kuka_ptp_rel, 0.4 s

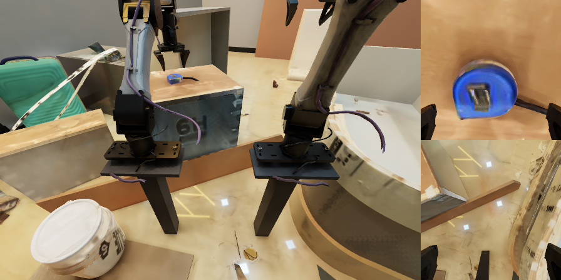R joints -13 75 91 -80 -5 -11, 274 -254 757, 44 -2 -90, -2 -100 1, 90. L joints -1 136 132 -87 0 -32, 454 198 579, -2 0 -100, 52 -85 -1, 90. Camera -329 4 802, 77 3 -64, 3 -100 -1

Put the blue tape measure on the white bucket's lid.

L: PTP_REL {A1 0.16, A2 -1.98, A3 -9.96, A4 7.30, A5 0.00, A6 -1.89}
